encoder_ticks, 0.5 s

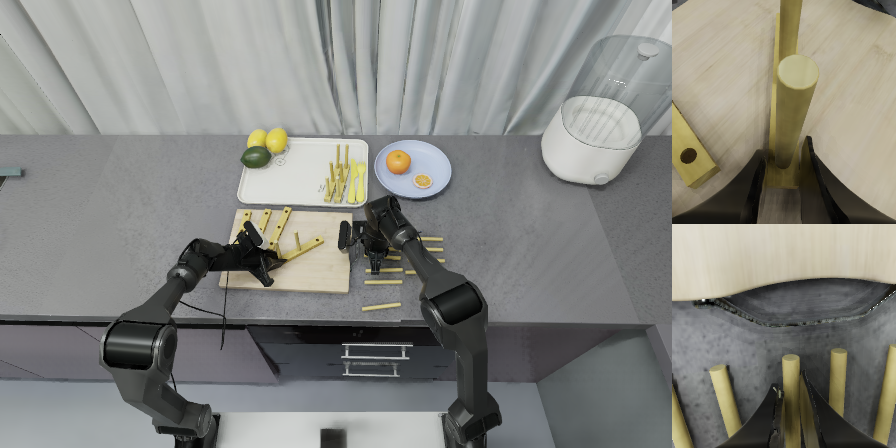R joints 25 116 -100 1 73 -59, 385 -113 19, 8 1 -100, 99 -10 8, 8. L joints -5 94 -57 -62 44 95, 363 131 37, 37 -60 -71, -85 -52 0, 17. Camera -137 -38 942, 56 2 -83, 0 -100 -3
2328,3368,911,2054,2881,1381,8,1994,3115,1404,1339,2548,3126,17

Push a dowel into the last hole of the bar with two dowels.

2392,3154,1123,1890,2479,1773,0,1994,3116,1404,1346,2548,3132,0
